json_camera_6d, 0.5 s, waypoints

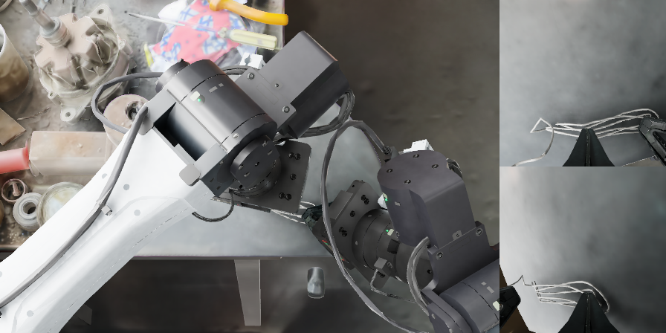R 70 53 714, -57 -18 80, 58 60 55, 0. L 12 18 694, 13 19 97, 96 20 -17, 0. Camera 897, -2 -37 -93
{"right": {"position": [0.070, 0.053, 0.714], "rotation": [0.583, -0.777, 0.237, 0.582, 0.603, 0.546], "gripper": 0.000}, "left": {"position": [0.012, 0.018, 0.694], "rotation": [0.228, -0.961, 0.156, 0.965, 0.201, -0.171], "gripper": 0.000}}

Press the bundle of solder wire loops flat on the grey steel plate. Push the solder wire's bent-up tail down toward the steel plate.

{"right": {"position": [0.079, 0.066, 0.739], "rotation": [0.593, -0.765, 0.253, 0.623, 0.634, 0.457], "gripper": 0.000}, "left": {"position": [0.013, 0.023, 0.694], "rotation": [0.211, -0.959, 0.187, 0.968, 0.179, -0.174], "gripper": 0.000}}
